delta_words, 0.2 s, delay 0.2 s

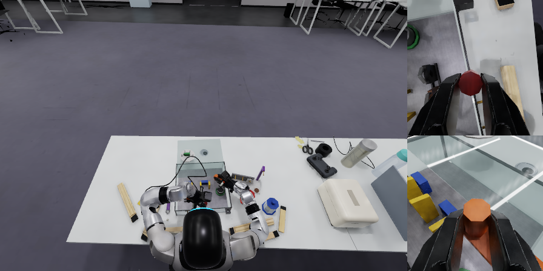R 88 928 483, -69 40 60, 66 0 75, 18. L 23 874 311, 49 87 -6, -13 0 -99, 17. Camera 1027, 1 76 65, 100 -2 0

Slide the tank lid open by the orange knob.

R left 4 away 45 close 18 L right 0 tipaway 0 close 17
